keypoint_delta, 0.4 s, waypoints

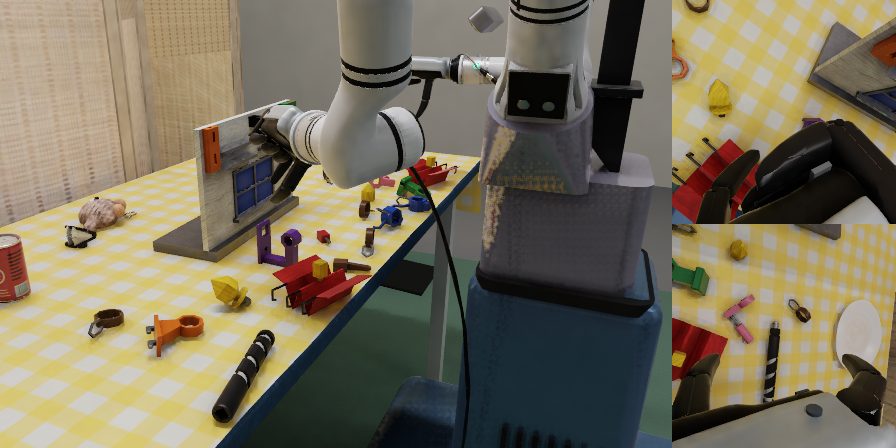R 135 204 1321, -55 82 -13, -81 -50 30, 104, tips -4 40 132, -5 160 141, -14 89 85, -32 88 81, -51 93 79. L -85 242 777, -35 91 23, -6 -26 96, 40, tips 13 65 135, 15 126 141, 20 86 84, 37 87 77, 56 94 73. Camera 391, 0 35 93, 100 0 0

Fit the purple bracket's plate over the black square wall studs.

L548599569488507476448475485
